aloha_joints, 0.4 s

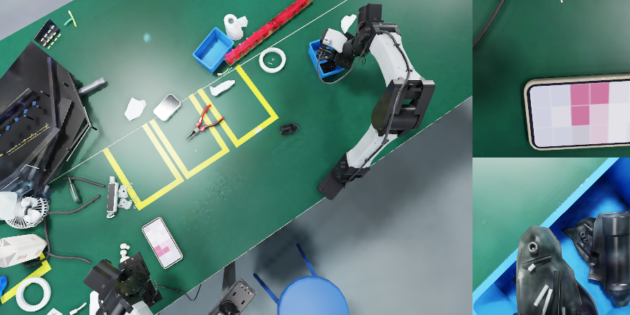R joints -49 110 86 -52 -16 -67, 304 -592 104, 36 1 -93, 31 -94 11, 23. L joints 8 91 77 -74 -5 -63, 281 365 153, 3 9 -100, 95 -33 0, 97. Camera 240 18 1025, 9 -12 -99, -75 -66 1
[0.142, 1.588, 1.349, -1.292, -0.089, -1.096, 0.99, -0.855, 1.922, 1.497, -0.916, -0.283, -1.168, 0.24]

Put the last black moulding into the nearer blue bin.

[0.142, 1.588, 1.349, -1.292, -0.089, -1.096, 0.99, -0.908, 2.090, 1.601, -0.924, -0.285, -1.170, 0.00]
